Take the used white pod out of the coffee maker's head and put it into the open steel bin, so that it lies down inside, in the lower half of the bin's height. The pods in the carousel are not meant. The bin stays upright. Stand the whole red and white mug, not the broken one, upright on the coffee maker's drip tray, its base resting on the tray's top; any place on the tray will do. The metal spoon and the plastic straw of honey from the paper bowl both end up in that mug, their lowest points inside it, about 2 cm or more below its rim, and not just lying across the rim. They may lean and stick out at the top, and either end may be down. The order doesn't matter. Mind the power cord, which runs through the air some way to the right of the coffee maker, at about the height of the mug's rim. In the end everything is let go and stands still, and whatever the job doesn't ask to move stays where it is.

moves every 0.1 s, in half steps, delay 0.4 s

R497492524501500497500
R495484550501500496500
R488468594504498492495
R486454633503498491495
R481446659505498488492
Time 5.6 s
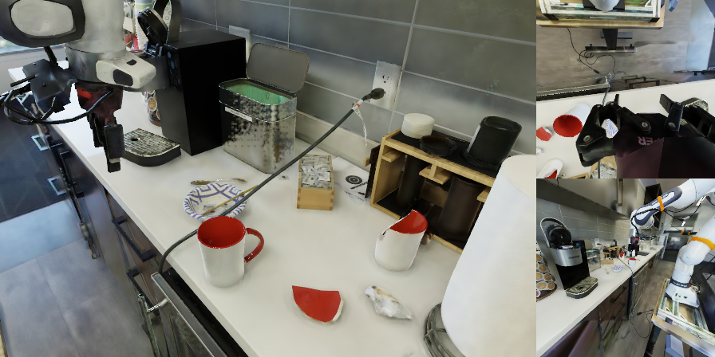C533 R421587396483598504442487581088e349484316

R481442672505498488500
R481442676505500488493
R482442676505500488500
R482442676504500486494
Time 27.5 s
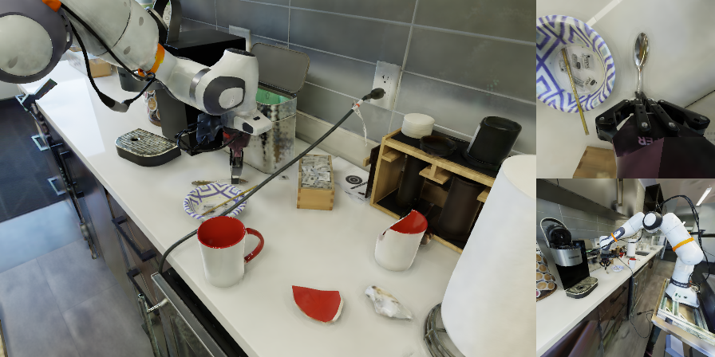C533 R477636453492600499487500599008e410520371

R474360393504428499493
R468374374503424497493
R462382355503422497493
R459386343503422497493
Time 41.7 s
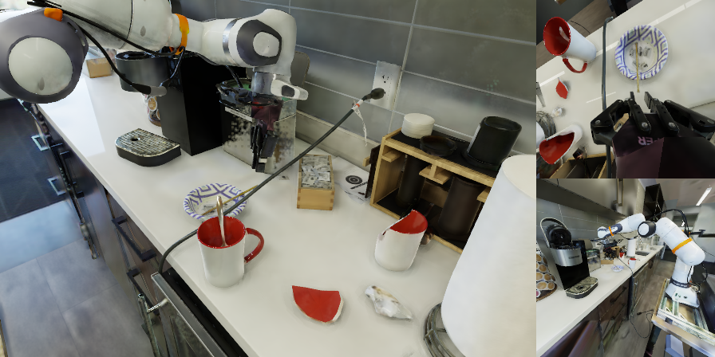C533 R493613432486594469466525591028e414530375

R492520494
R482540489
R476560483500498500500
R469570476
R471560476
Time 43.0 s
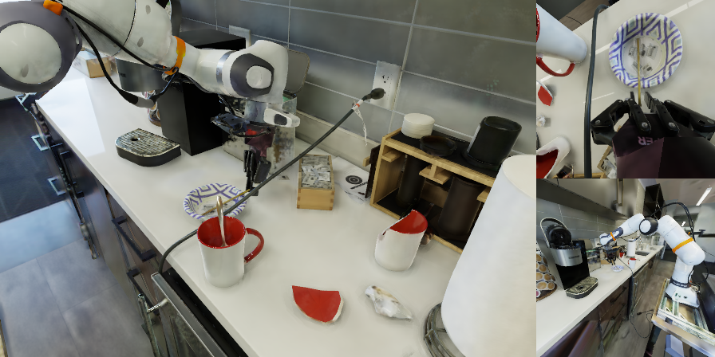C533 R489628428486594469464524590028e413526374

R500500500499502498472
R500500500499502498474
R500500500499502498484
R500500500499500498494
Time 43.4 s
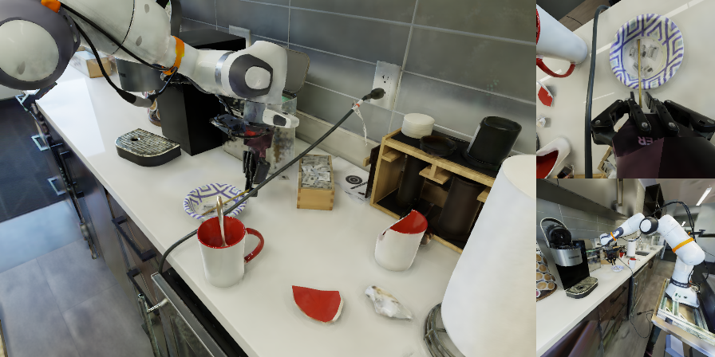C533 R489628427486594469464524590027e412525373

R498500501500500500495
R499500503500500500495
R499500503500500500495
R501500502
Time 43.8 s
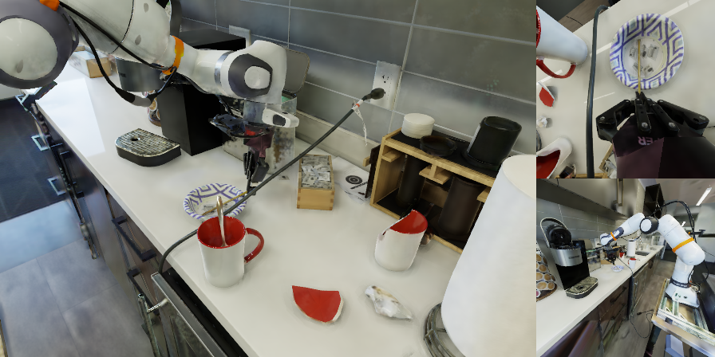C533 R489628427487594469465525590005e412525373

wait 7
R503472503
R504444507
R507402489503510495495
R509368468504520492495
R507350431506534487495
R501348399512544484495
R492362368515554481495
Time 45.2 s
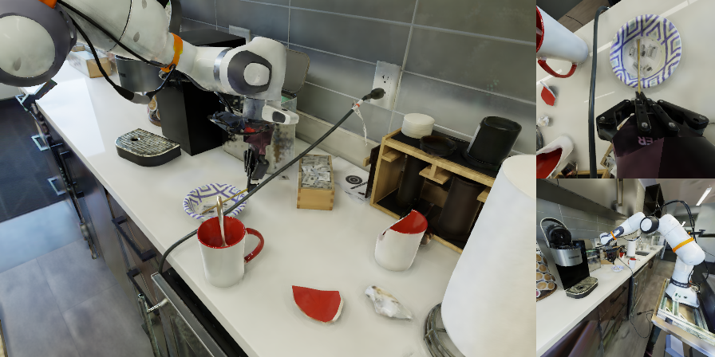C533 R490625428488595470465524591005e411523372

R482380352519558479495
R472408339522562476495
R464428333524562476495
R457440331522558478495
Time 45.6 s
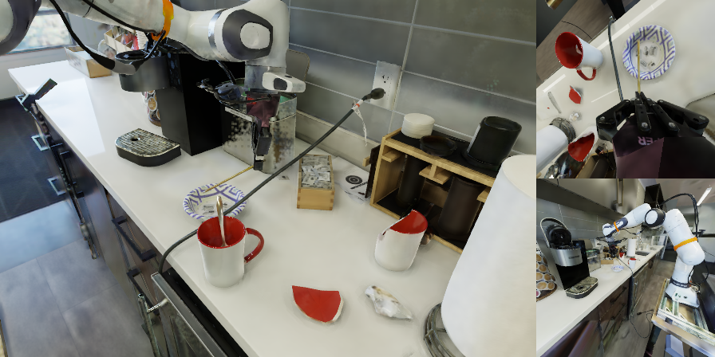C533 R494603420493596474482524595005e406511365

R454440330522552478495
R459436337519546479495
R462432342517542480495
R468438367514534483495
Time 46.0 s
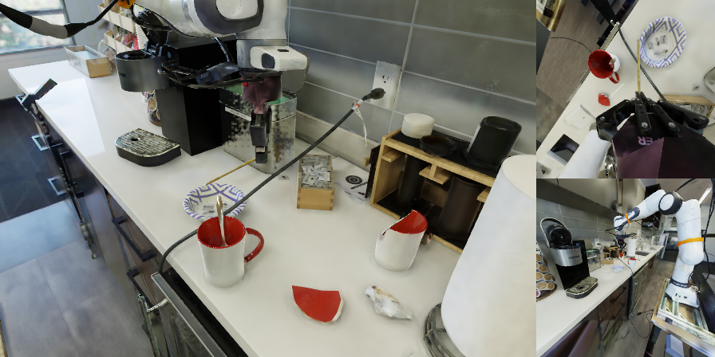C533 R496587397501599483515517597005e394495349

R473446389510526486495
R481468433508516491495
R487486466505508494495
R494498489
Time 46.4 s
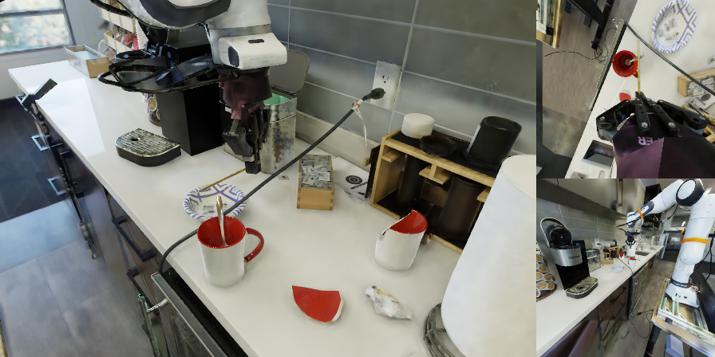C533 R493577373508599491540506592005e380486333

R501504497
R504504499
R506502498
R506500498
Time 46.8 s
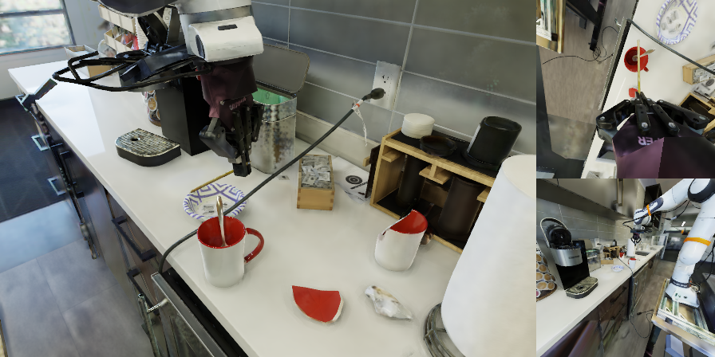C533 R490571362511599494547500588005e371483326

R504500499
hold
hold
R501502497492502488495
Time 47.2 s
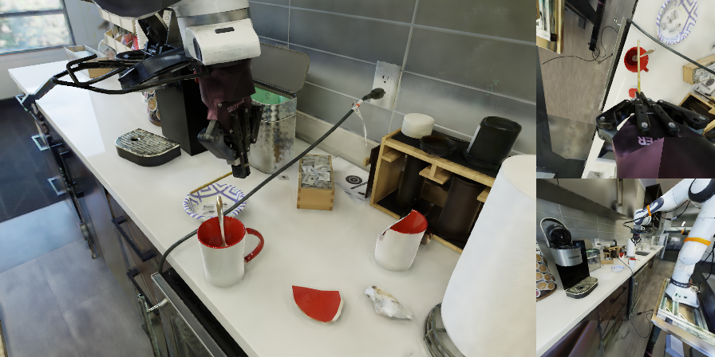C533 R490572362512599494548500588005e370483325

R499502498486502475495
R492506501477500461495
R480506504474498452495
R473504502472498446495
R470504499474498443495
R470520497479500454495
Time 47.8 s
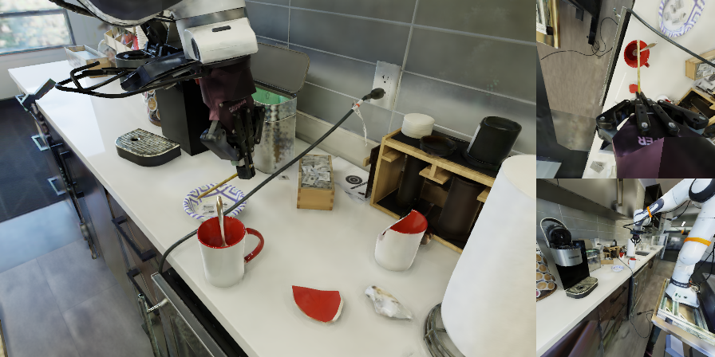C533 R492572361517598490548501587005e370483325

R473536494484500463495
R477558493491500478495
R483574493496500489495
R488580495
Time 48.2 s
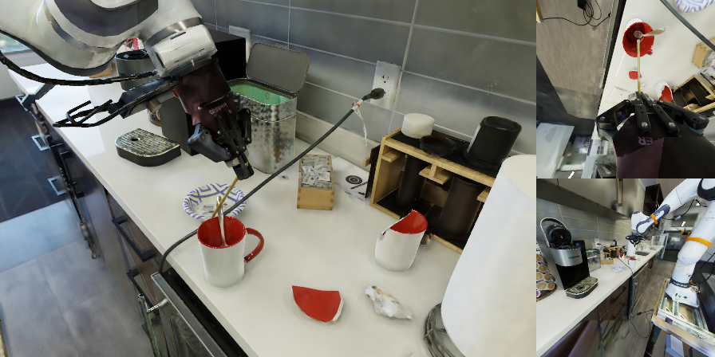C533 R491573363545585474548502588005e363482323

R493584498
R498578501
R499572503
R501560502
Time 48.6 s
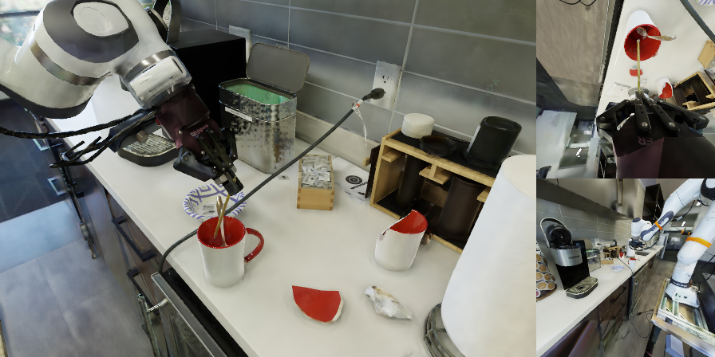C533 R487582363556577470548500588005e360482324

R503550501
R504532501
R506518498
R506506498500500500523
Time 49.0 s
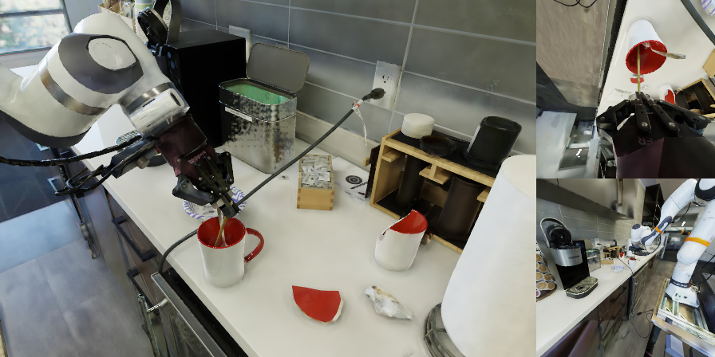C533 R485592363556577470548500588005e364483327

R508502498500500500523
R508500498499500498523
R508500498499500498513
R506500498
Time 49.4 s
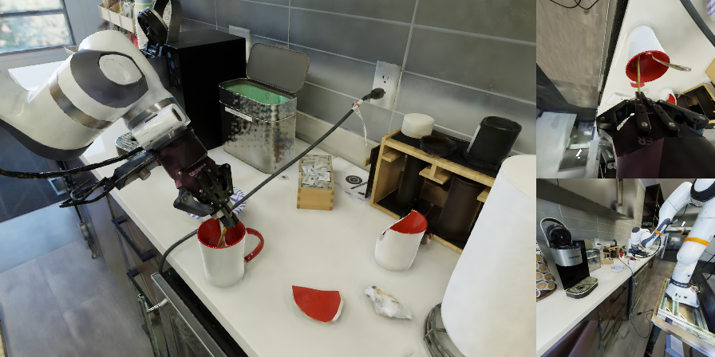C533 R485598364556577470548500588005e368483329

R504502499
hold
hold
hold
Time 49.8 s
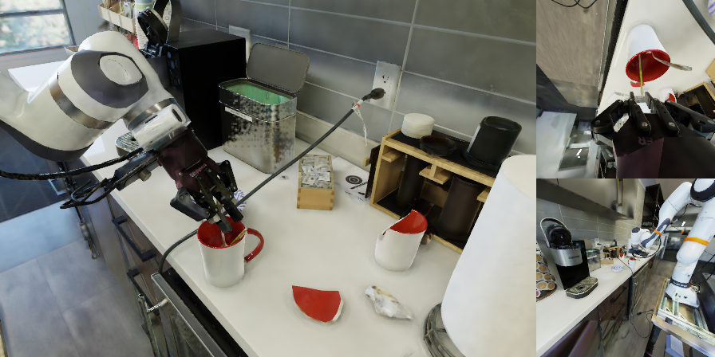C533 R485598363556577469548500588029e368483329

hold
R503498501
R503498501
R503498501
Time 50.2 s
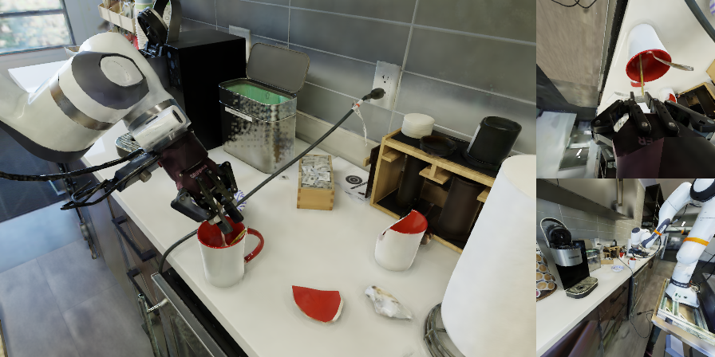C533 R485598363556577469548500588028e368483329

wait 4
R488476508
R473454515
R446446521506510506500
R421442521510520512500
R396474516519534521507
R380508511527544527507
R395534500530544528507
R415544491528542529500
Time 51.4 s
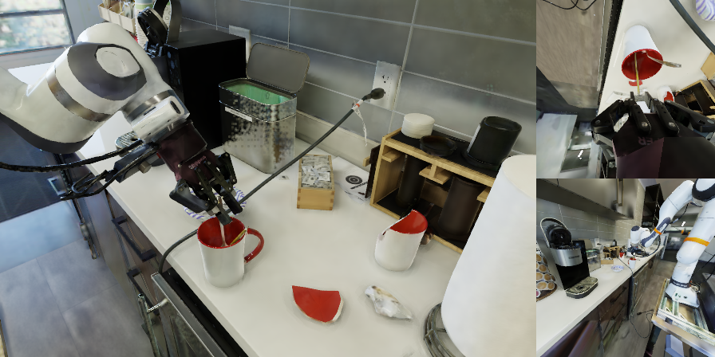C533 R485596366556577470549498587028e366483329

R441532487519530519500
R458518488511520513500
R468510491505510509500
R471506495502506508500
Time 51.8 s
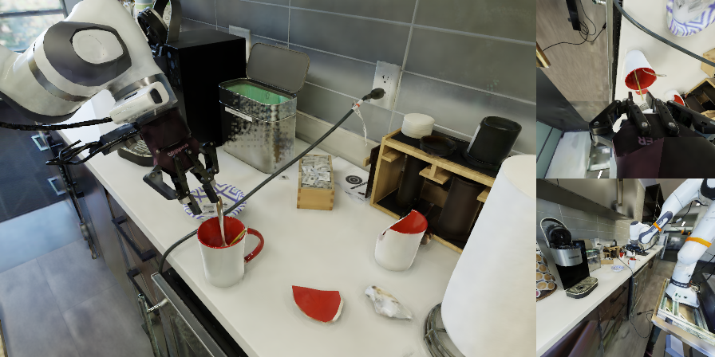C533 R473594370543585471565493576036e360482326

R471506495502506508500
R471506495502504508500
R476502497502504506500
R484498497
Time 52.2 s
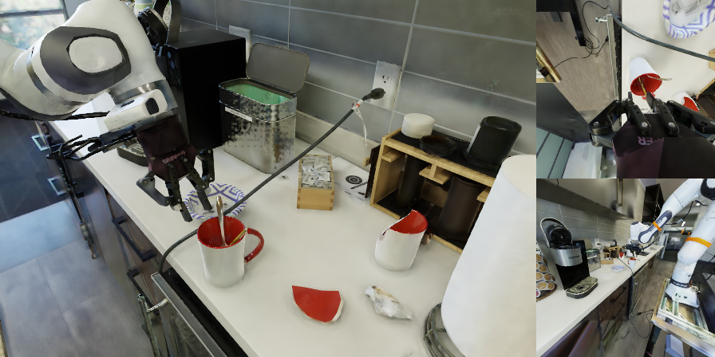C533 R469597369535590473573491567037e360482325

R491496497
R495496497
R499498498
hold
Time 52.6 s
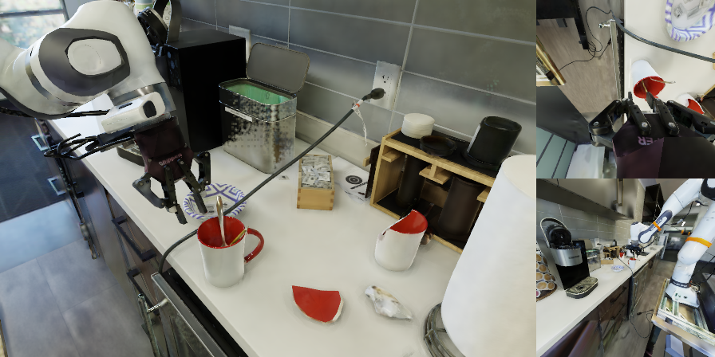C533 R467598368532591473575493566037e360482325

hold
hold
hold
R508524493
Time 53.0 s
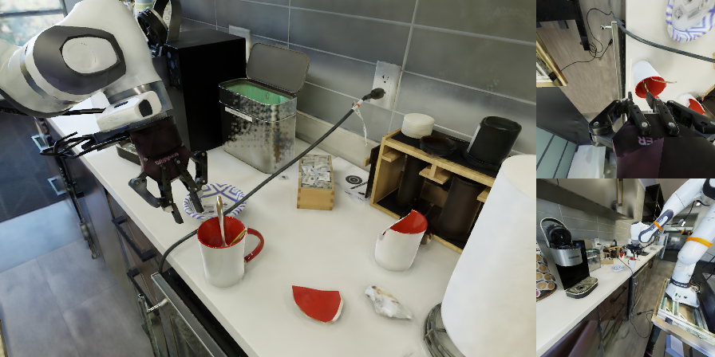C533 R466598368532591473576493565037e359482324

R517548488
R526572481
R538588480
R540584479
R539574483
R533556492
R528540495
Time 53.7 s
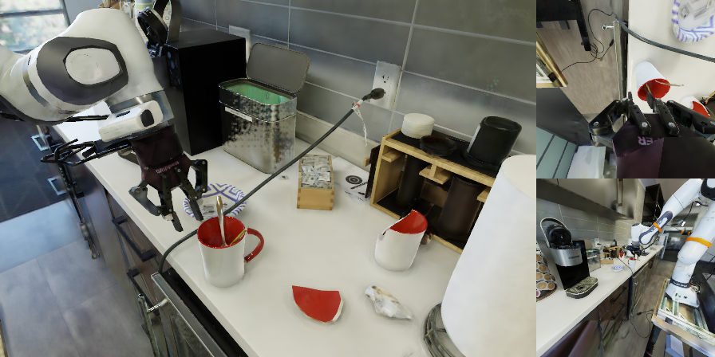C533 R466602366530591473575494565037e361482325

R525524500
R524514503
R522508503502500493500
R522506503502500493500
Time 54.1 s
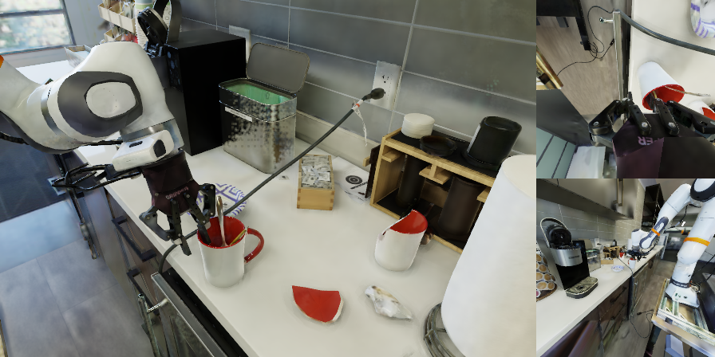C533 R468612363529592473575495566037e368483329

R522506503501500496464
R521506502501500496464
R518506503501500496466
R513506502501500497476
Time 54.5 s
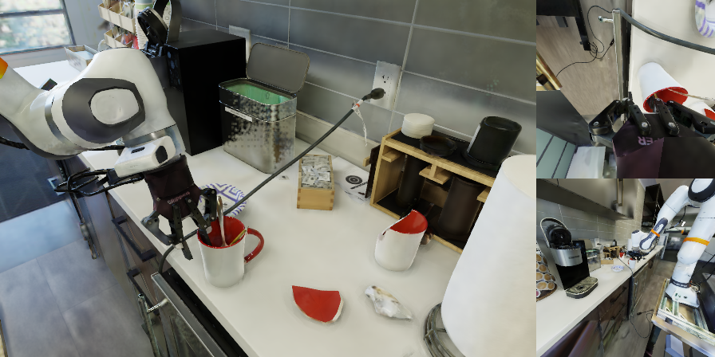C533 R469614363530592473575495566037e370483330

R505506503500500500486
R501504502500500500493
R499504503498500501493
R499504503498500501493
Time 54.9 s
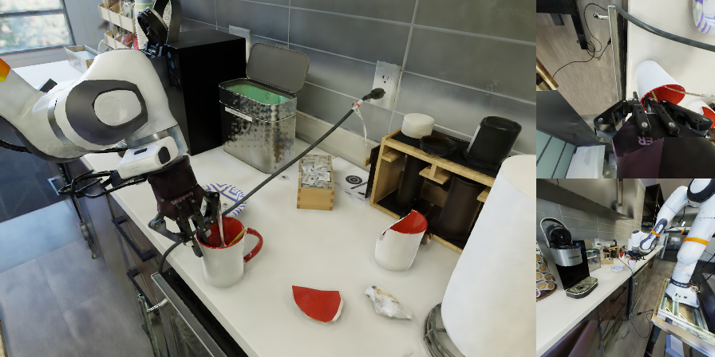C533 R471614363532591474575493566011e371483330

R499504503
R499504503
R498506501
R498504501
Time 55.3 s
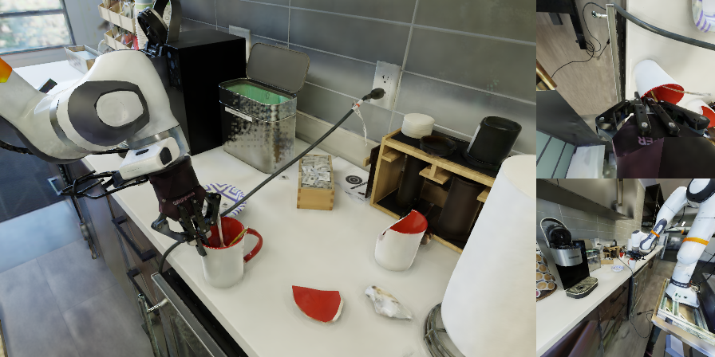C533 R472614363532591474575493566008e372483330

R498506501
R498506501
R498506501
R498506501
R498506501
R498504501
R496506501
R496506501
R498482501
R498458501
R492424507501496502493
R486390515501492502493
R464362539500478500493
R441350559499466498493
R415360584502454499493
R399376597503446501493
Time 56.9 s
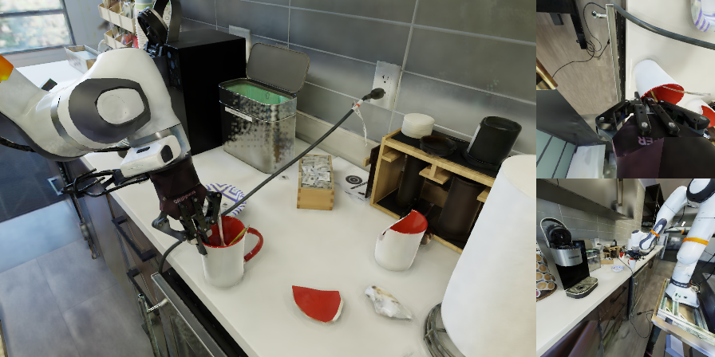C533 R472612363531591473575493566008e370483330

R389406605501442502493
R385426608501438502493
R389450613501438504493
R392466616501438504493
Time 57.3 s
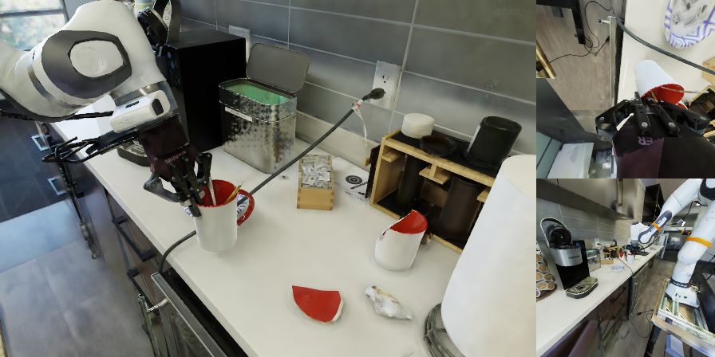C533 R469598371535591477567493574008e361482325

R400480620501438504493
R406490626503436503493
R411500629503438503493
R415510634503438503493
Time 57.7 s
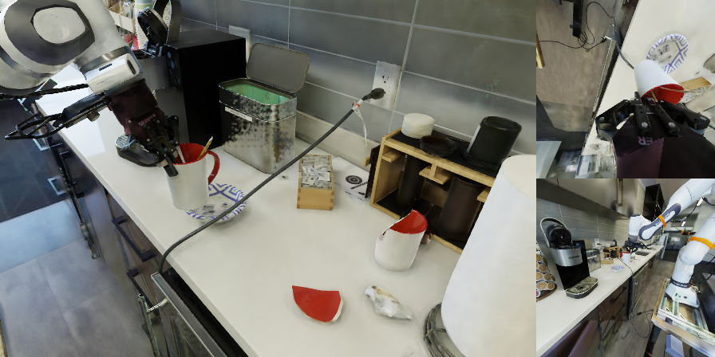C533 R454588391541590489539494592008e352483319

R418516637503440503493
R419516641503442503493
R423512646501444504493
R425506652501446502493
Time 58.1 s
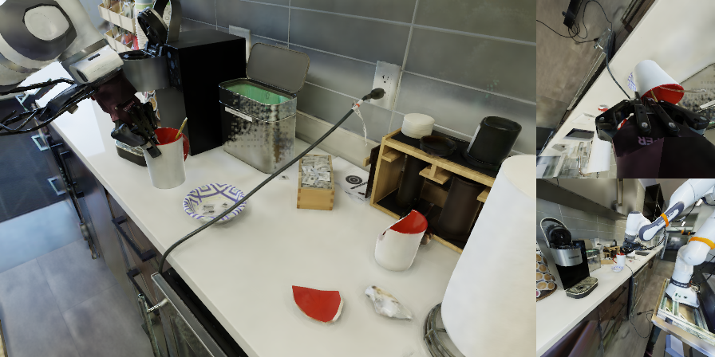C533 R443588408542591499514494599008e352483319

R424502656501448502493
R425500660503450501493
R429496653502454499493
R433494645502458499493
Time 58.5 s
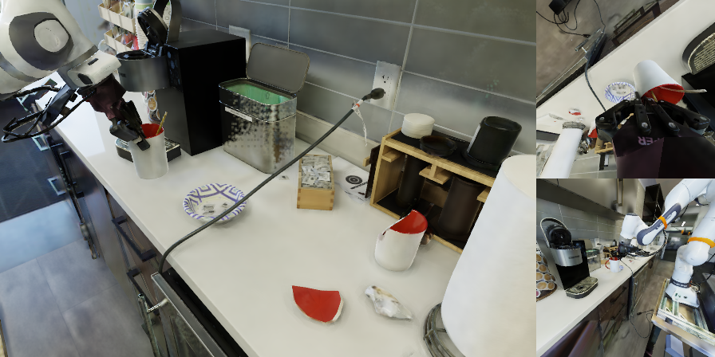C533 R429595429539591513483494598008e358483326

R446488626501466497493
R455484609501472497493
R476478575501482497493
R490472547501488497493
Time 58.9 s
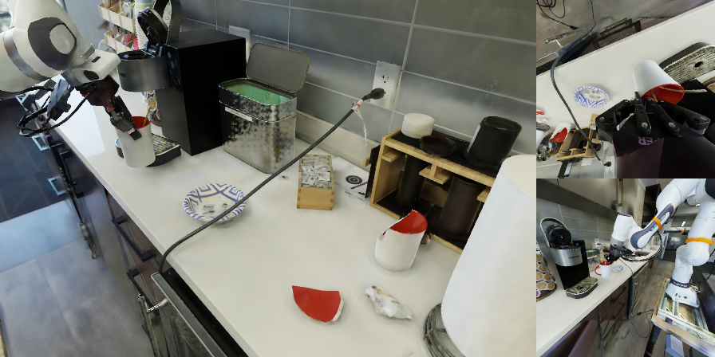C533 R417598450534592521461493592008e364484337

R500470525501492496493
R500466515501494496493
R499466509501494496493
R498464507501494496493
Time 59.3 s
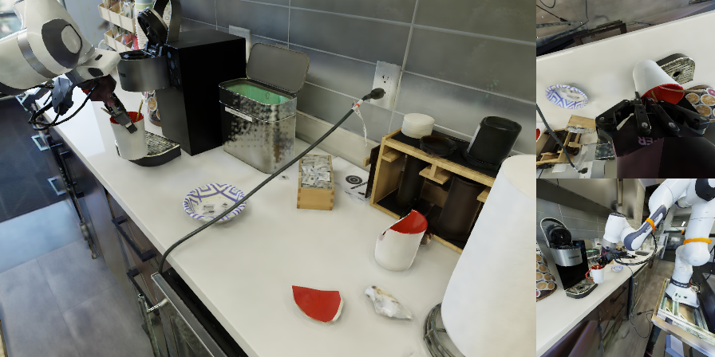C533 R410601464530592525451492587008e368486346

R499468504501496496493
R497476499
R499484492
R499492490
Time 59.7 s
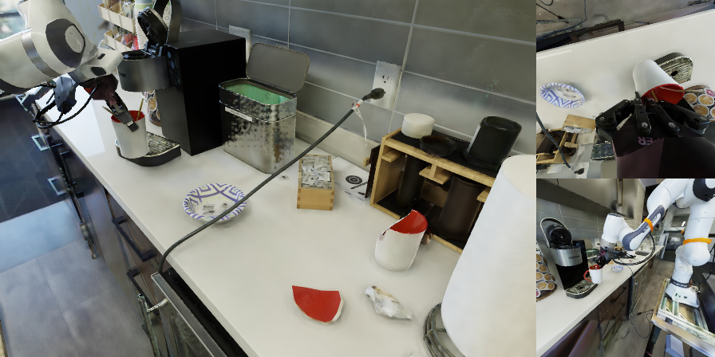C533 R410601466530592526450492586008e369486348

R501498491
R499504492
R498506494
R496508495
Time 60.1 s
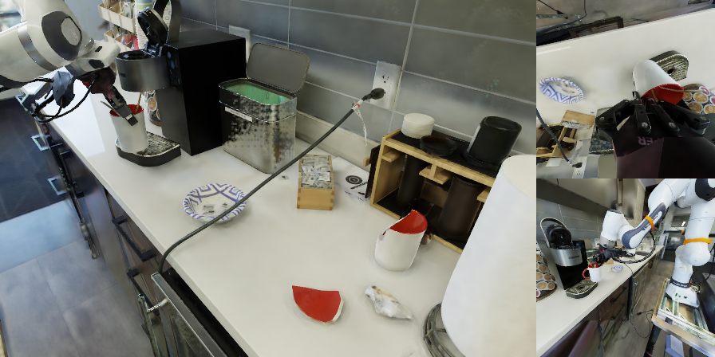C533 R410597467531591527448493585008e368486347

R495506497
R496502499
hold
hold
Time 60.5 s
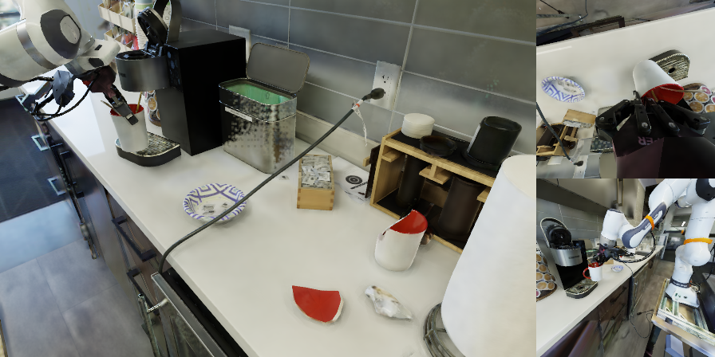C533 R410596466532591526448494585008e368486346

hold
hold
hold
hold
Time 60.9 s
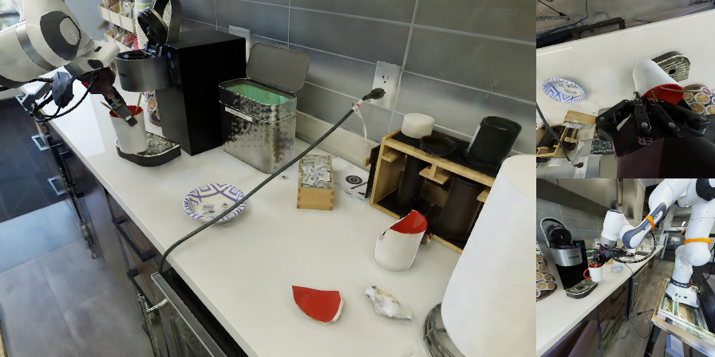C533 R410597466531591526449493586008e368486346

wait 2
R512504517
R525506534
R537510551
R549514568
R550524572
R548532571
R540540559500500500493
R534542546
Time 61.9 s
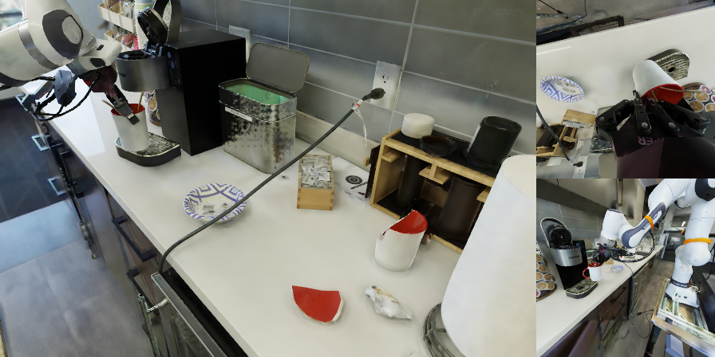C533 R411596468531591527448493585008e369486347

R526538536
R522534529
R518524524
R517516522
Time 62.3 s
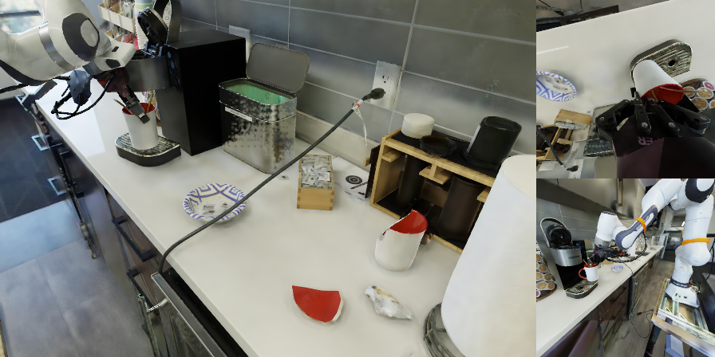C533 R416599474530591527449492585008e373489353

R515510520
R515508520
R514506519
R514508519
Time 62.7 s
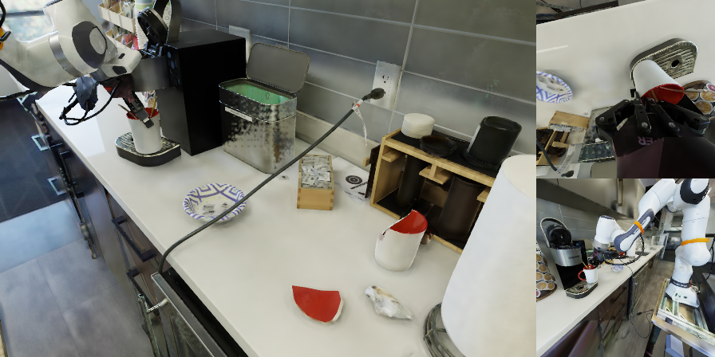C533 R417603476530592527448492585008e375490357

R514508517
R510508512
R506506506
R503504501
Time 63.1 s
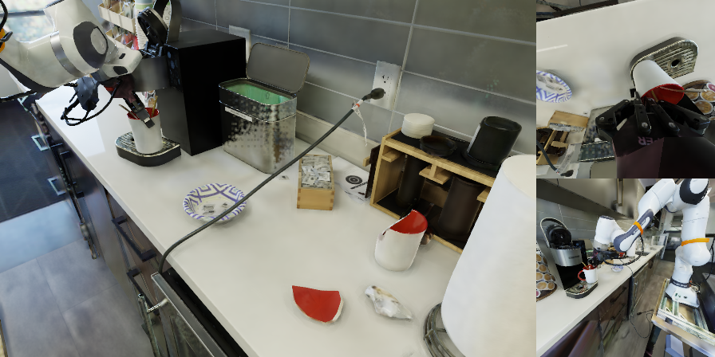C533 R417603476530591527447492585008e375491357

R499504496
R496504495
R496504495
R496504495
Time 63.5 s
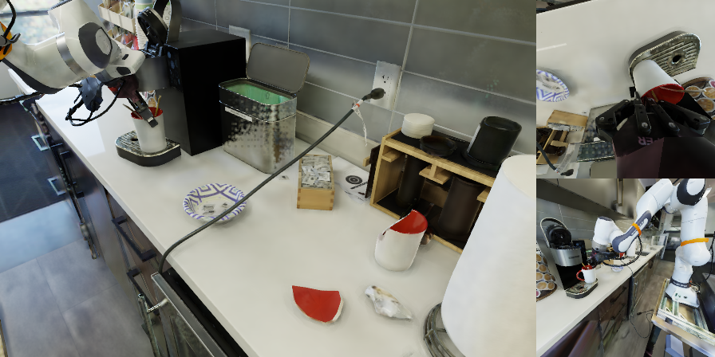C533 R419604479531591528448492585008e376492359

R496504495
R496504495
R496504495
R496504495
R496504495
R496504495
R496504495
R496504495
R496504495
R496504495
R496504495
R496504495498500501525
R496504495498500501525
R498504494498500501524
R502498499500500500515
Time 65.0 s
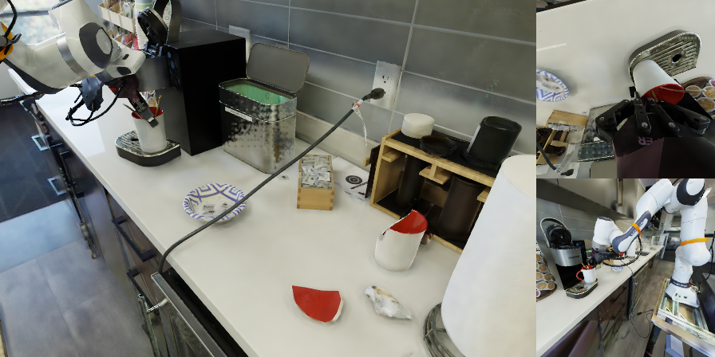C533 R419604479531591528449492585008e377492359

R507492502502500499505
R508490504
R508490504
R506490505
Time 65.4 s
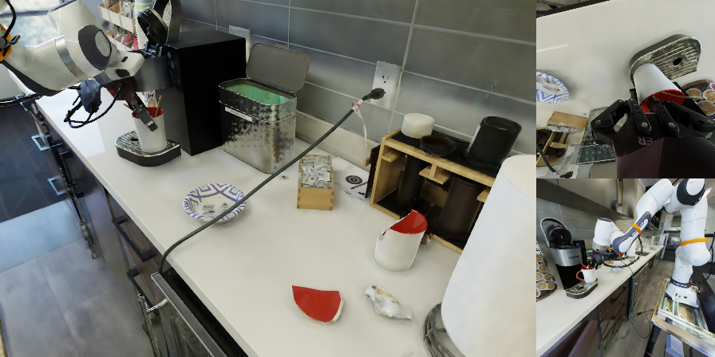C533 R418605478531591527448492585030e377492359

R504490505
R502492506
R501496504
hold
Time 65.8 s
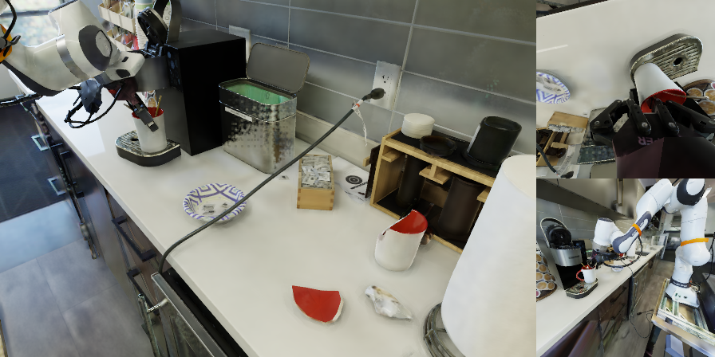C533 R419605478531591527449492585032e377492359

R492480496
R484458488
R474430479
R466412467
